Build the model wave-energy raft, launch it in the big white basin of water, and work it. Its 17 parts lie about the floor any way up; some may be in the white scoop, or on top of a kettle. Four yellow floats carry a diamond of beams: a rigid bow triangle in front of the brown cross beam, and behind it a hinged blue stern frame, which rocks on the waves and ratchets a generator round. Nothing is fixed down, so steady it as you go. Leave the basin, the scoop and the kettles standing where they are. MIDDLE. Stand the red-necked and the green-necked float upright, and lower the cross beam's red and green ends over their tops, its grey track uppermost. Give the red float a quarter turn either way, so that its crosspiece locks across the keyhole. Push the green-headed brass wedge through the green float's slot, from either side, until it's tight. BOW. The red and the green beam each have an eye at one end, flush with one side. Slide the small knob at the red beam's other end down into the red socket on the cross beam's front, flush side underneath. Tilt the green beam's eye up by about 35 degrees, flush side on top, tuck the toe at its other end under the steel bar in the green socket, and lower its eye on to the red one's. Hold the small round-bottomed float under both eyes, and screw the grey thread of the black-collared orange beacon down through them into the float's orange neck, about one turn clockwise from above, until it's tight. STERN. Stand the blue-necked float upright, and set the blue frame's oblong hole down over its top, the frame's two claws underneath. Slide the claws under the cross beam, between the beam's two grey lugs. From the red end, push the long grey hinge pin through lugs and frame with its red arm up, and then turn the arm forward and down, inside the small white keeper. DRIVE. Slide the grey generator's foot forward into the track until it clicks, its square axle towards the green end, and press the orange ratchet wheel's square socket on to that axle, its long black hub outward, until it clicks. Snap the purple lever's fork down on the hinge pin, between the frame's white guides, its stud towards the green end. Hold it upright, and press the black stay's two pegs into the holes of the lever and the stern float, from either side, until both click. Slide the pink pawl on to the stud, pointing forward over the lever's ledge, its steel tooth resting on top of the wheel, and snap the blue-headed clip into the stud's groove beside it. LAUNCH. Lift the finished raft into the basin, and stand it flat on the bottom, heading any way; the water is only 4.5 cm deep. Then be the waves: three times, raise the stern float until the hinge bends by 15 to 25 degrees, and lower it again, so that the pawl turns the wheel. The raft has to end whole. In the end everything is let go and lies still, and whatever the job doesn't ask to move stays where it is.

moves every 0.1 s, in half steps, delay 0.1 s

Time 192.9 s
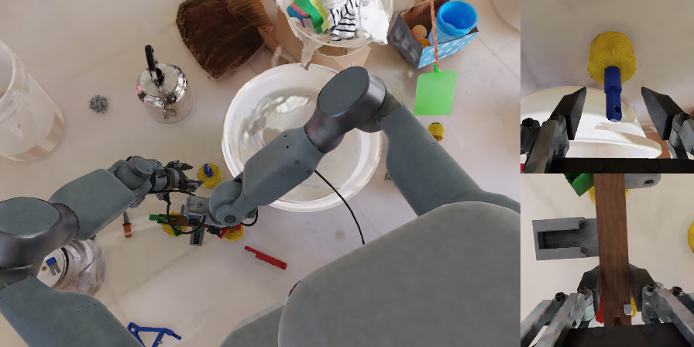C571 R462777305473596502508501600028e546648336 L454771342537587533438497578058e412628268

L450424480497536535500e497400507
L422402474497542546500e499376502
L401382472498544555500e504358491
L383366469500542560500e511352478
L376352471501540563500e516352465
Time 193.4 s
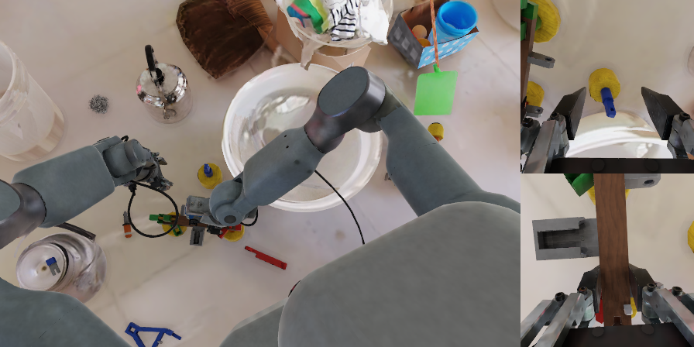C571 R462777305473596502508501600028e546648336 L433750336509597523472480594058e412603267

L378346472502534561500e522360455
L394352476504528555500e524376449
L413368477505522547500e524398449
L440396479504516534500e521424457
L467436485503510520500e515454472
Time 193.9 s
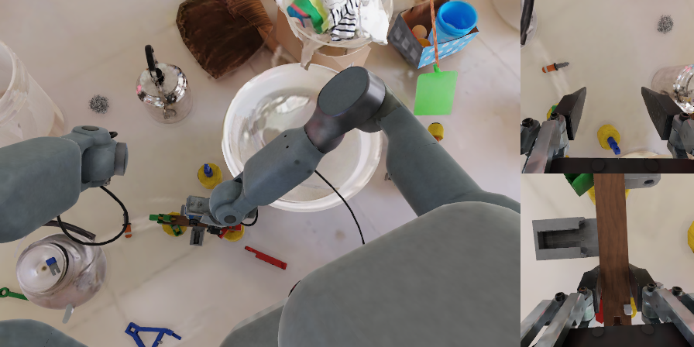C571 R462777305473596502508501600028e546648336 L402712330466589530511472595058e417573257

L488474493501504509500e507480488
L500496496
hold
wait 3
L499518491499500497500e495508502
L499564465494502493500e484530509
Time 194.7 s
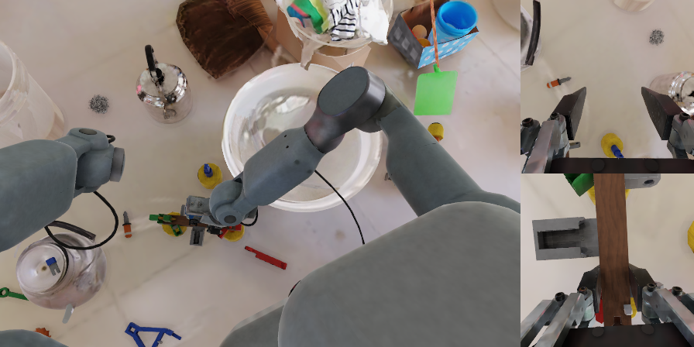C571 R462777305473596502508501600028e546648336 L401709329464588531514472595058e418570254

L500626423489502485500e468562515
L505678371481500477500e457590517
L514708323476500473500e451612515
L527716283475498471500e451628509
L540706245473496470500e456634498
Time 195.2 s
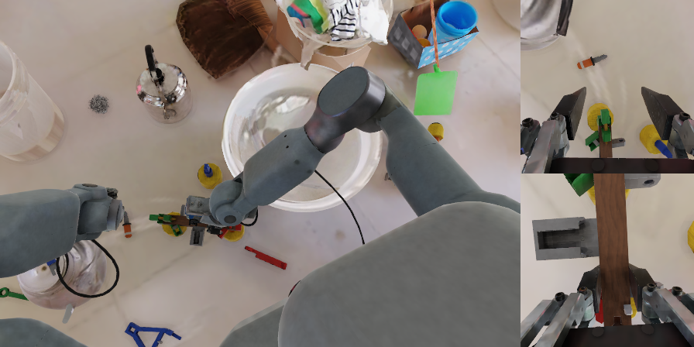C571 R462777305473596502508501600028e546648336 L404751297482597519512483598058e409589257

L526620334481498482500e475582497
L531598327481496484500e479578488
L544598305485494479500e478590480
L555600244475490475500e477602472
L545564298481494482500e486576475
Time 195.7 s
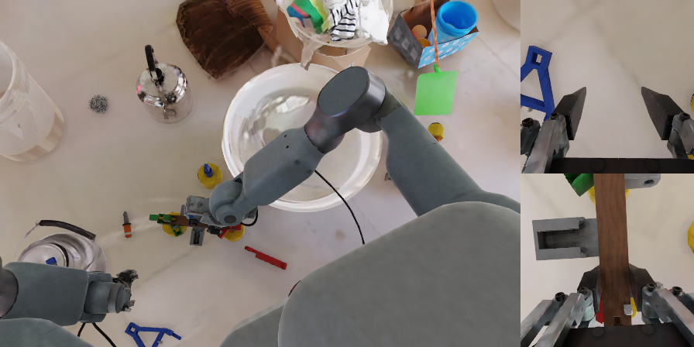C571 R462777305473596502508501600028e546648336 L416780245501600502506498600058e402611254

L527532382488496491500e491546484
L510512448495498496500e497520492
L503504493
hold
hold
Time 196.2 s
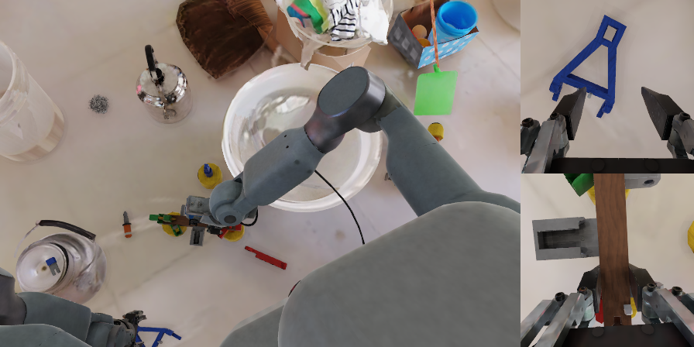C571 R462777305473596502508501600028e546648336 L419784230505600498504502600058e401620252

hold
hold
L501512498500500500483
L501524498500500500483
L500530500500500500487
L499524502e512526518
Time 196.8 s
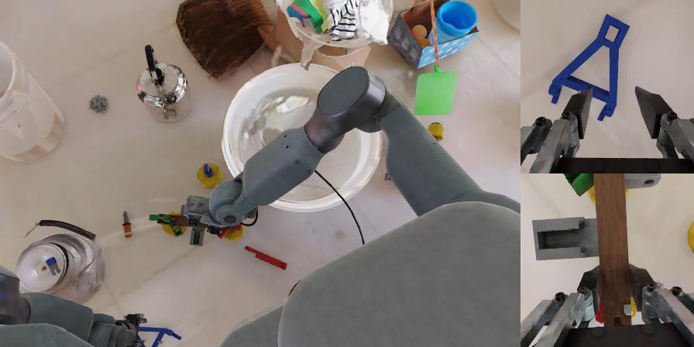C571 R462777305473596502508501600028e546648336 L419788230506600498504502600043e401624252

L502524501500500500486e514526520
L501528498500500500487
L500530496500500500491
L500526500
L501526503
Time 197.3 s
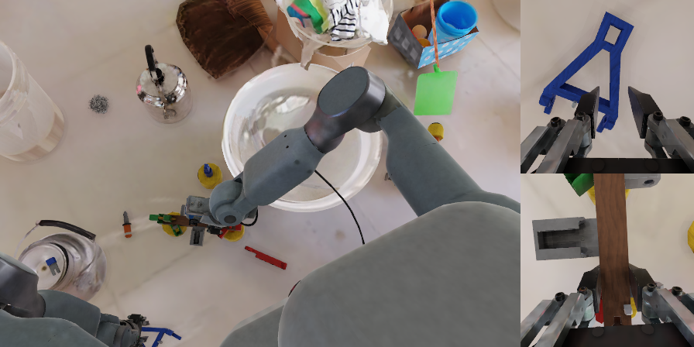C571 R462777305473596502508501600028e546648336 L419794230506600498505502600030e404630254

L501526503
L502526501e513528511
L502524501e514526514
L501520498
L499510497500500500470
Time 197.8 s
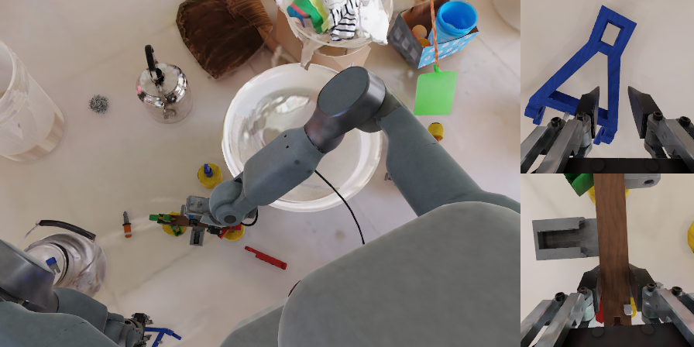C571 R462777305473596502508501600028e546648336 L419800230506600498505502600030e405636256

L500504500500498500470
L501502503500498500481
L501502503500500500490
L501500503500500500490
L501500503500500500490
L501490503
L501478503
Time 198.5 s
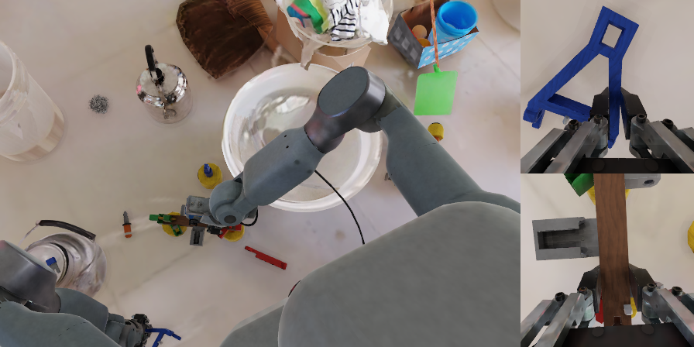C571 R462777305473596502508501600028e546648336 L420800230506600498504502600011e405635256

L500470500
L499468497
L499468497
L500470500
L500482500
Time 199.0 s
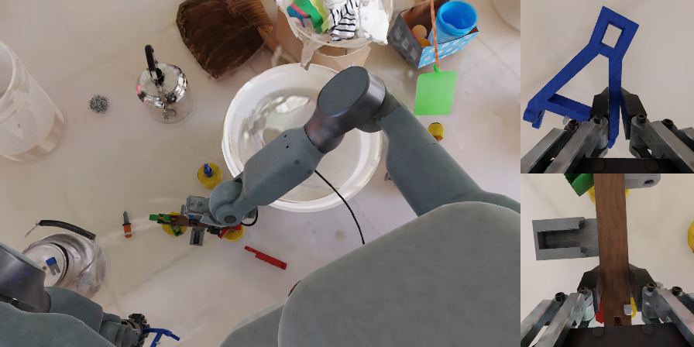C571 R462777305473596502508501600028e546648336 L420793230506600498504502600011e404630256

L500492500
hold
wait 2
L487494499501496503490e496492494
L458482507500488511490e487474484
L423462515499474519490e478448468
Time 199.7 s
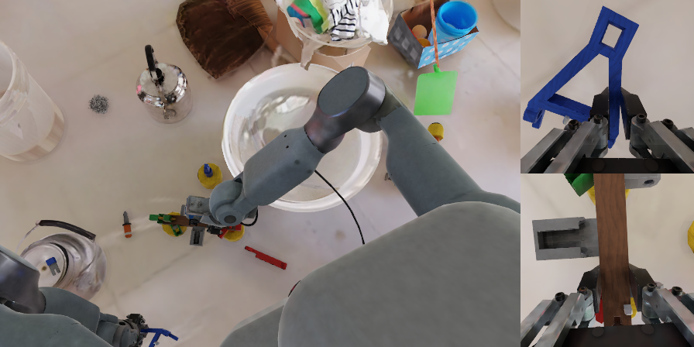C571 R462777305473596502508501600028e546648336 L418791230504600498502502600011e403626254

L401440523500462522490e470424450
L394424523499450523490e468410429
L404412516500440522490e468406410
L436408516503434514490e475410394
L470410516503430503490e483420379
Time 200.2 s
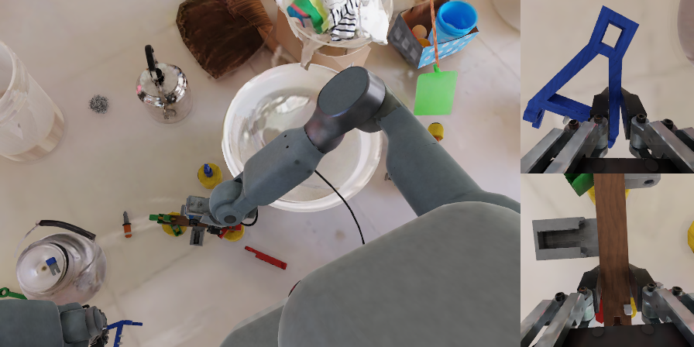C571 R462777305473596502508501600028e546648336 L394774232487599493460501592011e397609238

L512418524506428491490e490436372
L546424542511430483490e497456370
L577430556512436475490e504478375
L596434572515446467490e508496387
L601436582516456465490e510510403
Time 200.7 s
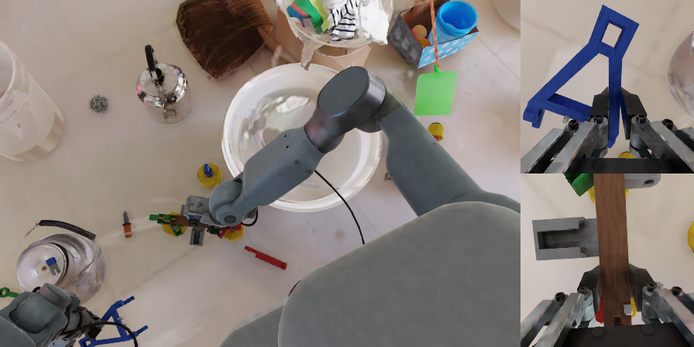C571 R462777305473596502508501600028e546648336 L404755239505600494415508552011e395597208

L590440578515468467490e509518422
L573450567513478473490e508518445
L543466543508488484490e505512470
L518484520504496495490e503504488
L505496504
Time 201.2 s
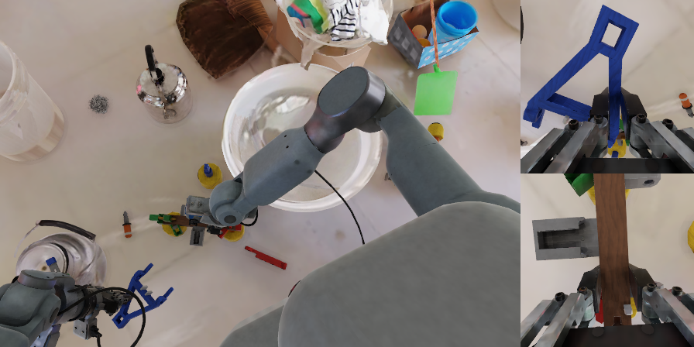C571 R462777305473596502508501600028e546648336 L421743254527596506409523534011e397600192

hold
hold
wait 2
L503498503e500500500
L504498506501496498490e499500502
L507496509502494494490e499498504
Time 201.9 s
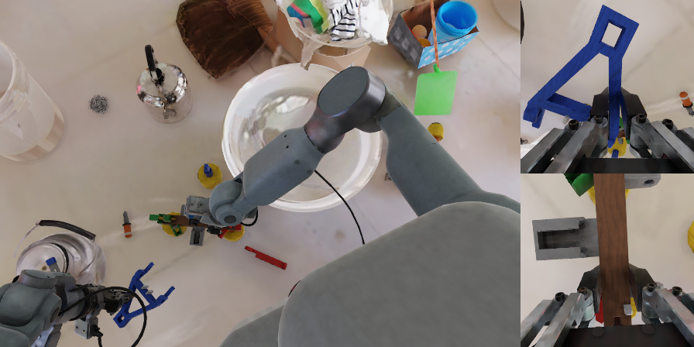C571 R462777305473596502508501600028e546648336 L422743254527596507409524533011e397600192

L509492514502494494490e499496508
L510490519501492492490e497494512
L516488526502492490490e498494516
L515486532504490489490e497492518
L520482538505486487490e498490521
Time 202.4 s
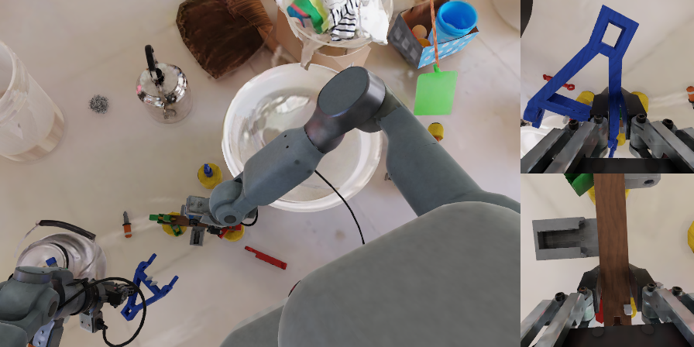C571 R462777305473596502508501600028e546648336 L427740261535593512409531526011e396598195

L519478544505484487490e498490523
L521476551506484485490e497490525
L522474558507482483490e497490529
L522472564507480483490e497490531
L522468571507480483490e498492533
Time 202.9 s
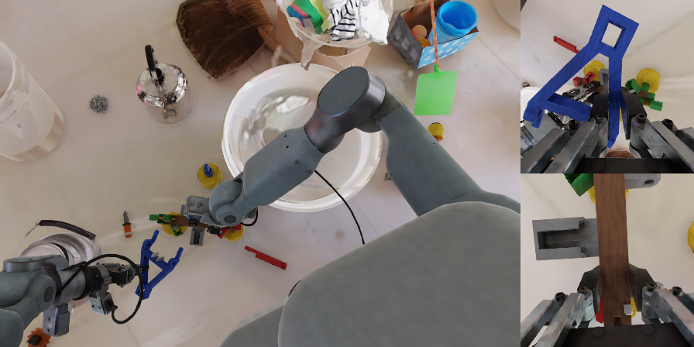C571 R462777305473596502508501600028e546648336 L433733275546586524411544512011e396596201

L521466577509478482490e497492535
L520462585510476480490e498492538
L519462589511476478490e497494540
L515458598512474479490e498496542
L512458601512472479490e498498542
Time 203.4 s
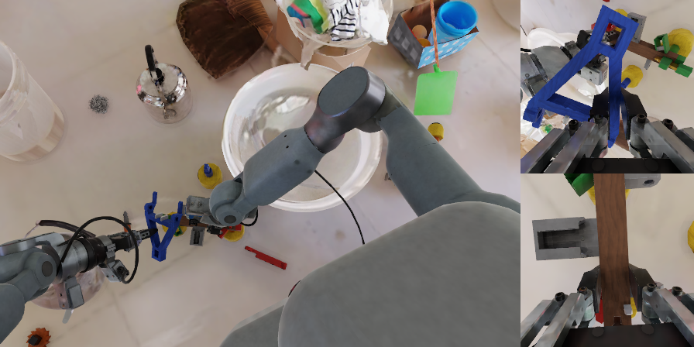C571 R462777305473596502508501600028e546648336 L439723295553574541419558499011e395594209

L510456605511472478490e500500545
L506458605511470478490e501502548
L503458608512470479490e501504548
L499460607511468477490e502508550
L494460609511466477490e504510551
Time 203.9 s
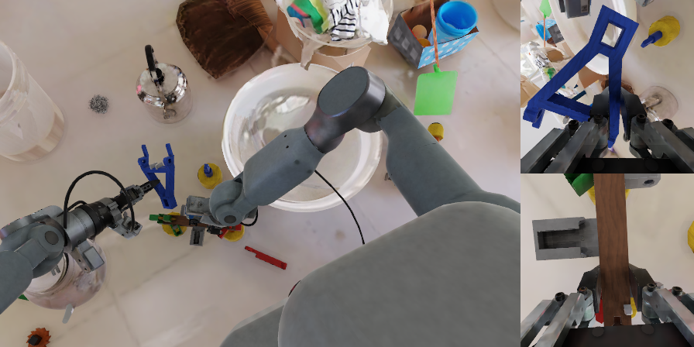C571 R462777305473596502508501600028e546648336 L440710326551556565438577483011e395595222

L491464606511466478490e504512551
L488468603509466478490e504514551
L485472599507466477490e506516552
L480478595507464477490e507520552
L478486588507464477490e508522550
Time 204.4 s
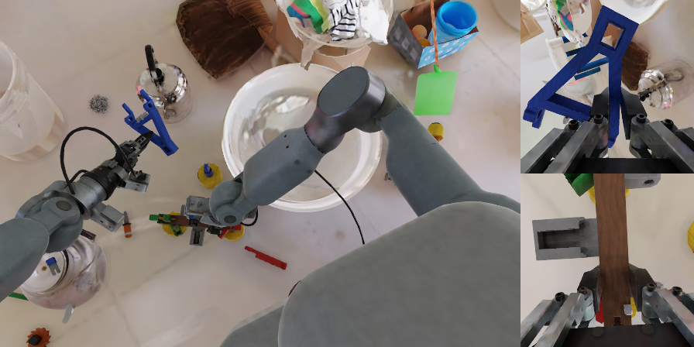C571 R462777305473596502508501600028e546648336 L435701353536541584464589472011e397599234

L478496579504464478490e509526549
L476502572502464477490e510526547
L479508565501464477490e512528546
L477518558498464478490e512530546
L481528548495464479490e513530544
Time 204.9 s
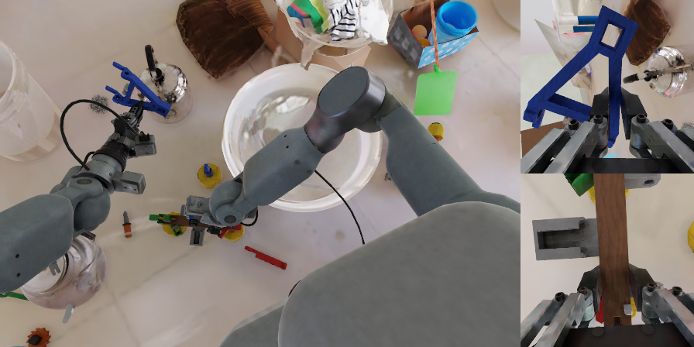C571 R462777305473596502508501600028e546648336 L428702369515535593492594466011e399604245

L482534540494464478490e514532542
L488542530492466477490e514532540
L491546522491468479490e516534536
L496552516491468479490e517534534
L501556509489470479490e517534534
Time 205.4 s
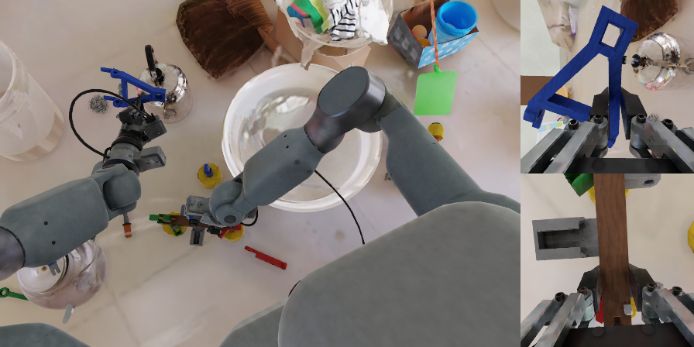C571 R462777305473596502508501600028e546648336 L422712376492541591523589461011e402612254

L508560501486472480490e516532530
L510560495486474482490e517532528
L516560491486476482490e518532526
L518558486487476484490e517530524
L521554485487478484490e515528521
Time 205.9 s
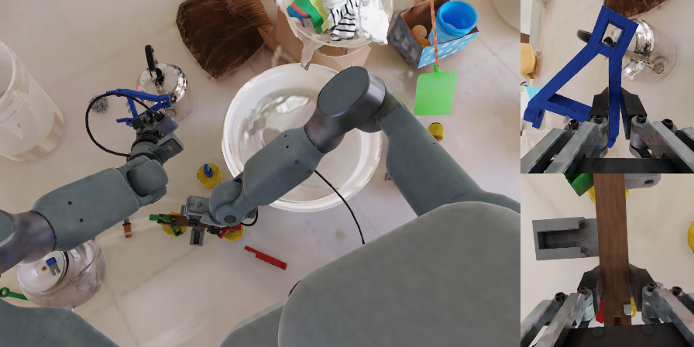C571 R462777305473596502508501600028e546648336 L424728374479555581548578459011e406619261

L526552482487482484490e514526518
L524546482488484487490e513524516
L524544482487486489490e512522513
L524538483489488489490e512520513
L520530486490490492490e509516510
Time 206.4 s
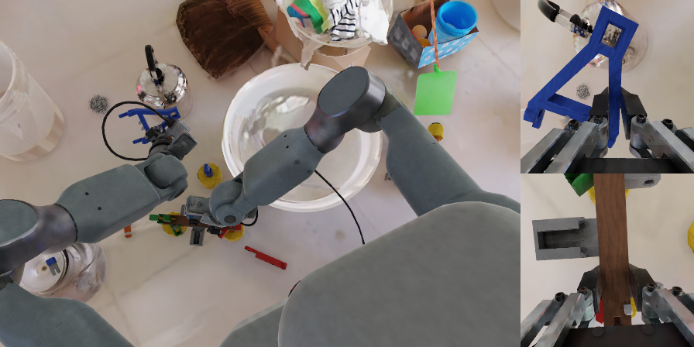C571 R462777305473596502508501600028e546648336 L429741369475567569564565460011e410625265

L515524489493492495490e508512507
L514516492495496496490e506510507
L508510497e503504503
L503504499e501502503
hold
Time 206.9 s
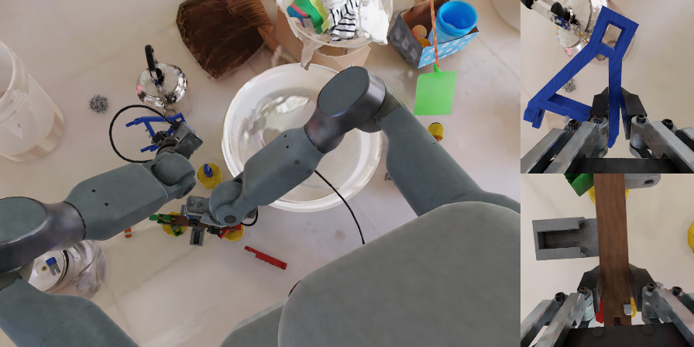C571 R462777305473596502508501600028e546648336 L432745366475572565569561460011e411627267

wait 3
L500502500501496498490e502502501
L499504497500492496490e501504503
L497508497497488492490e503506503
L496512494495482490490e505506504
L496516488492476486490e508510507
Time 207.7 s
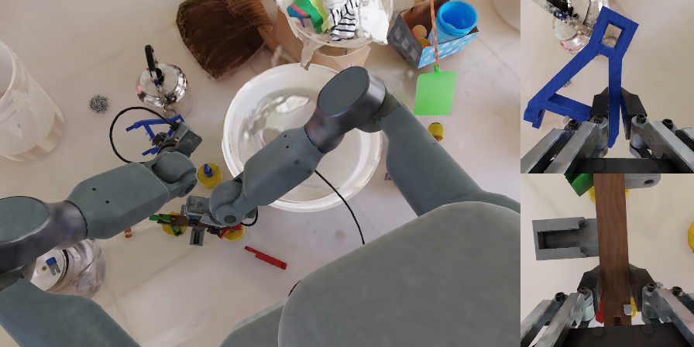C571 R462777305473596502508501600028e546648336 L432747365473574562574557464011e412628267

L499522480491470486490e508512507
L502524479489466483490e510514508
L512528475488466480490e512514509
L516528470487464478490e510512508
L525530463483464476490e512514509
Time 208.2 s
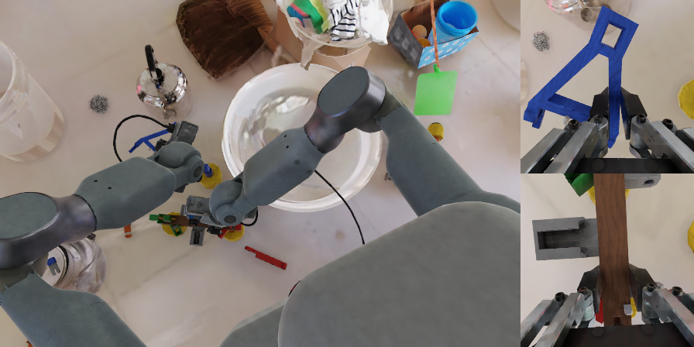C571 R462777305473596502508501600028e546648336 L434755357471585543591538485011e414631269

L535528460482462476490e512516509
L543526461482464476490e513516510
L552522460482466476490e512516509
L557518460480466475490e512514509
L563514460480470475490e512514507
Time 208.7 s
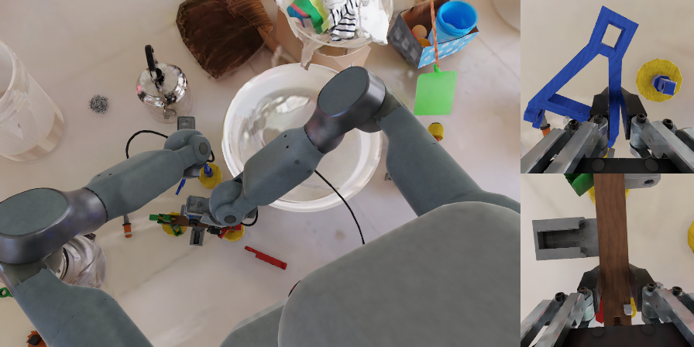C571 R462777305473596502508501600028e546648336 L446762344482597518598516512011e417635272

L563510466482474476490e510514506
L559506469483476478490e509512506
L555502474486480482490e509510506
L547498480489484485490e507508505
L536498484492488488490e504506501
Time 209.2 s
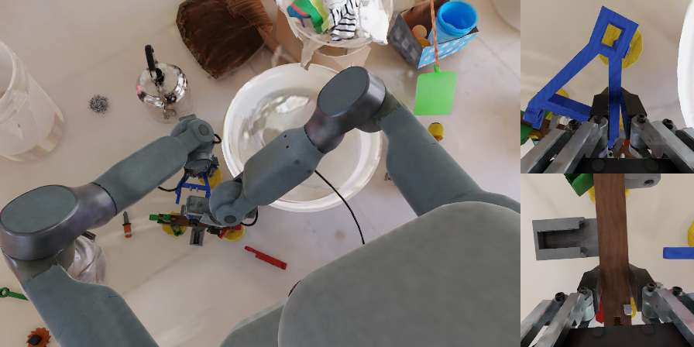C571 R462777305473596502508501600028e546648336 L460764337497600503596502529011e419637273

L520498493494494493490e504504501
L507500498e502502501
L502500501
hold
hold
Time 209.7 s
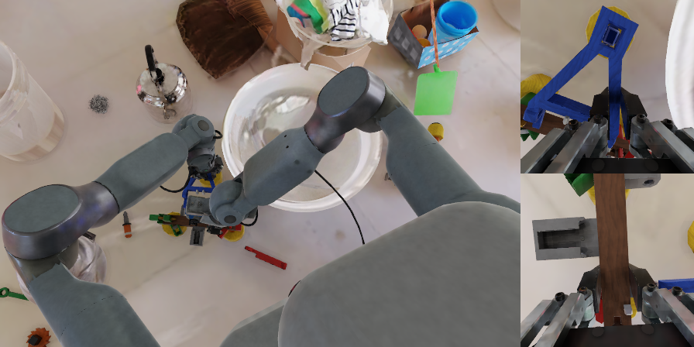C571 R462777305473596502508501600028e546648336 L464763335501600499595499532011e420639274

hold
L501510498
L500520500
L500524500
L498524499498500499490
L496522499
L496520500
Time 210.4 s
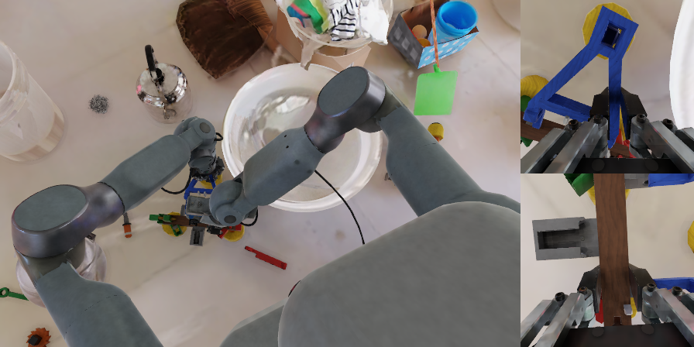C571 R462777305473596502508501600028e546648336 L464768335502600499595499532011e421641274

L498514499
L498512499
L498512499
L498514499
L500512500
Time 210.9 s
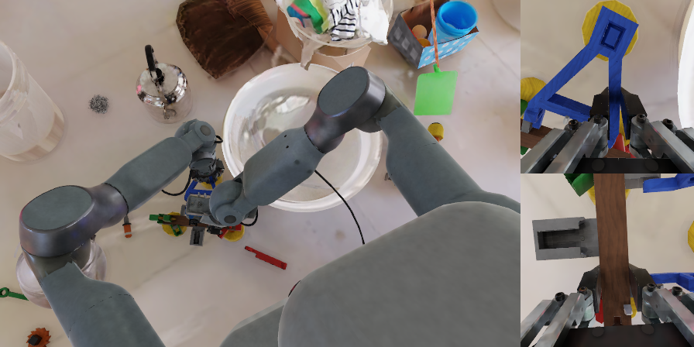C571 R462777305473596502508501600028e546648336 L464771335502600499595499532011e423643274

L498512499
L497512501
L498512499
L498510499503500499490
L498510499
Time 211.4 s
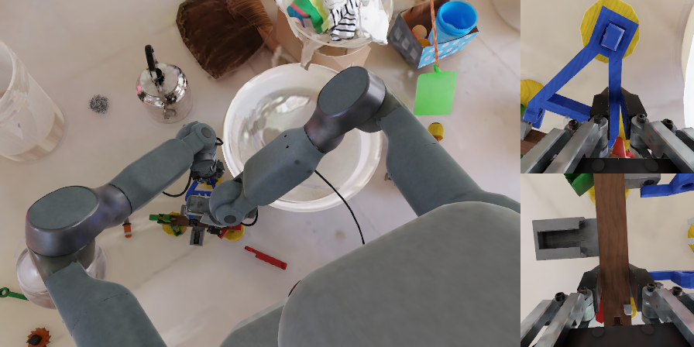C571 R462777305473596502508501600028e546648336 L464774335502600499595498532011e424644274

L498510499
L498512499
L498512499
L498512499
L499508502
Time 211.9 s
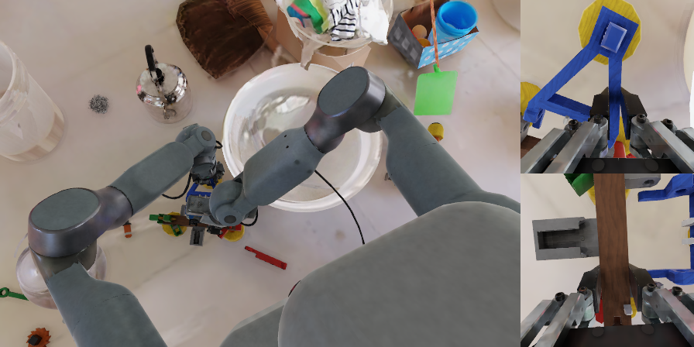C571 R462777305473596502508501600028e546648336 L464776335503600500595498532011e424646274

L498504499
hold
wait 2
L499502491502500501490
L500500483506500502490
L498500478
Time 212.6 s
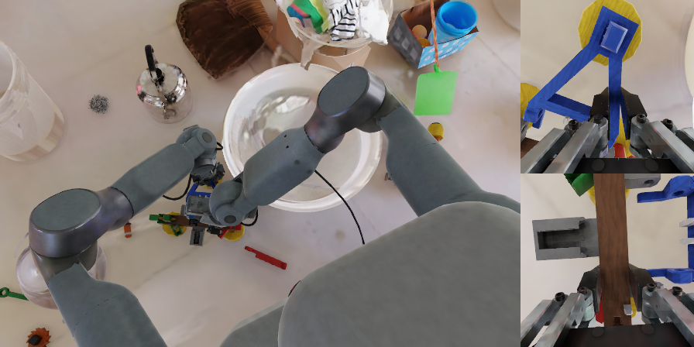C571 R462777305473596502508501600028e546648336 L464777334502600502594498533011e423646273

L501500475
L498500484
L500500485
L498498484502500501490
L498498484
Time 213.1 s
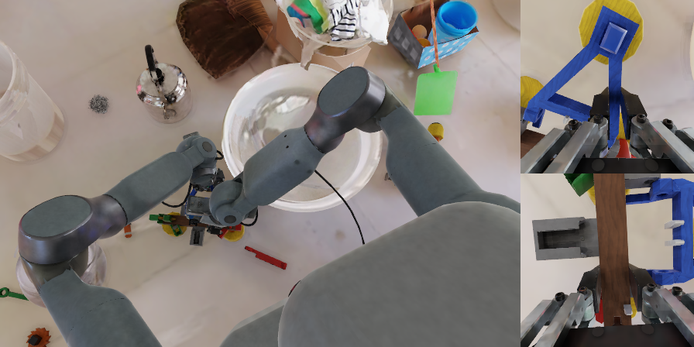C571 R462777305473596502508501600028e546648336 L464777330502600503594498533011e420645271

L500498485
L500498489
L500498489503500499490
L499498491e492486499
L498498489e495486502
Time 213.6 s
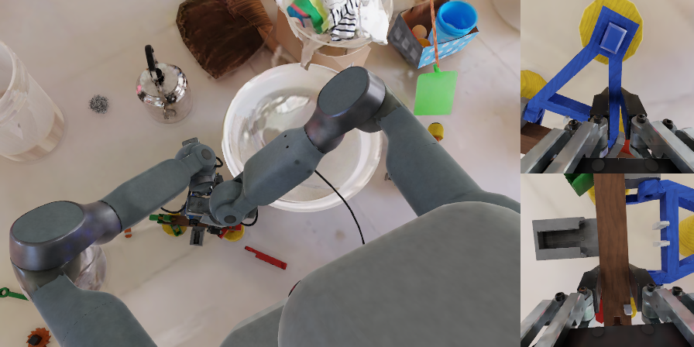C571 R462777305473596502508501600028e546648336 L463777328502600504594497533011e418645269

L499498491
hold
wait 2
L500500500
L500500500497500501490
L499502502
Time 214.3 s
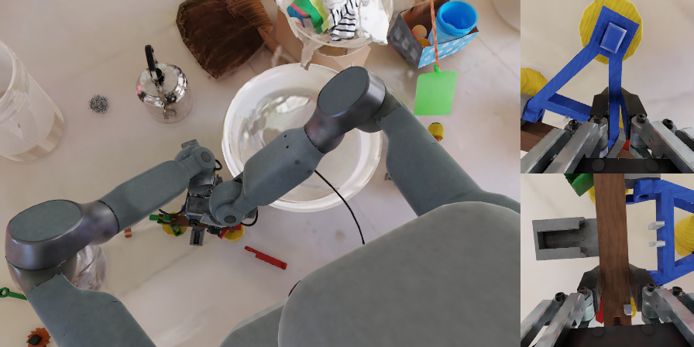C571 R462777305473596502508501600028e546648336 L463777327502600504594497533011e418643269

L500502506497500501490
L500500506
L500500506496500500490
hold
L500500504
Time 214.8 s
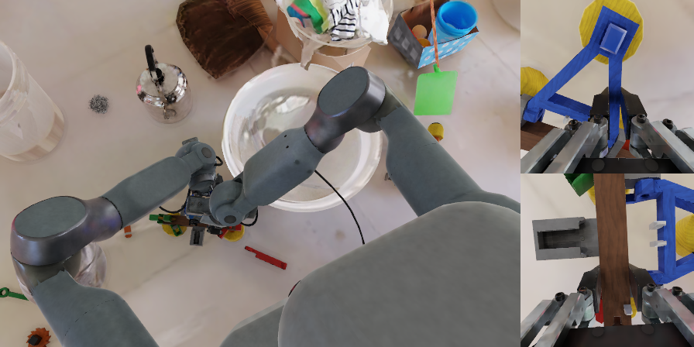C571 R462777305473596502508501600028e546648336 L463777327502600501595498533011e419644271

hold
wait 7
R502500501500500500514
R502500501500500500511
R502500501500500500509
hold
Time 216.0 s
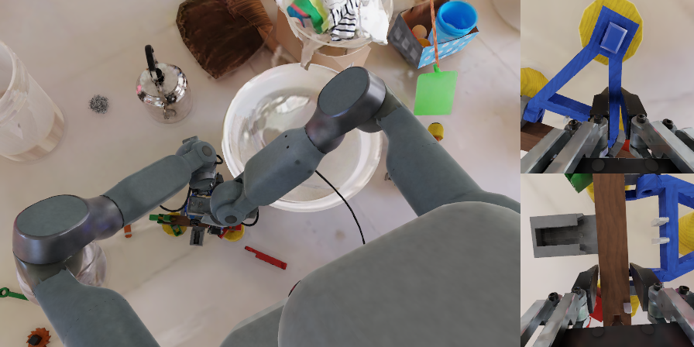C571 R463777305474596502508501600037e547647337 L463777328501600501594498533011e420644271

hold
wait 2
R509458499
R520416497
R523394496500500500512
R523392492500498500512
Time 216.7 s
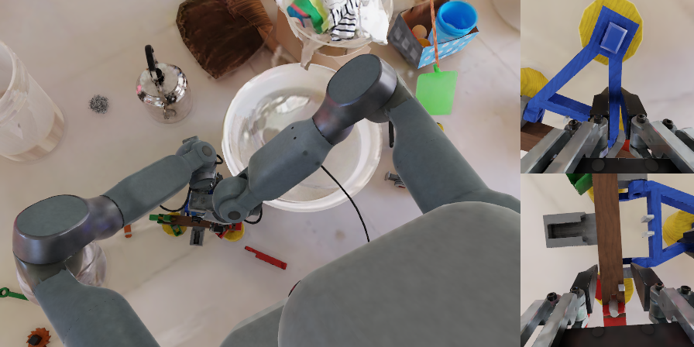C571 R467765305474597502509500600040e550641340 L463777328501600501594498533011e420644271

R511434494499498502509e509444516
R500476496e493470506
hold
R501502496
hold
